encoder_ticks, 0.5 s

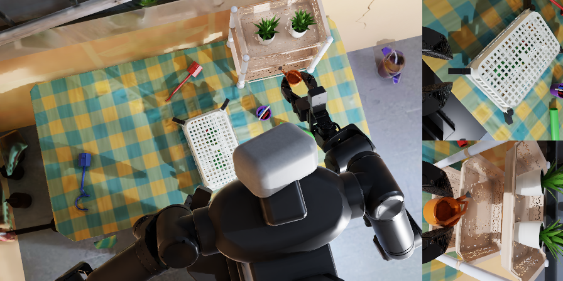R joints 34 -17 4 -139 -17 36 -13, 390 -210 206, 86 6 -50, 7 -100 1, 48. L joints 51 66 -26 -147 38 35 34, 89 157 108, 37 -29 -88, -63 -78 0, 35. Camera 19 146 1798, 15 -4 -99, -24 -97 0
2433,1860,2097,470,1854,2462,1904,48,2632,2799,1755,376,2482,2448,2439,35

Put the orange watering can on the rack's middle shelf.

2275,1848,2117,554,1799,2525,1876,3,2632,2799,1755,376,2482,2448,2439,36
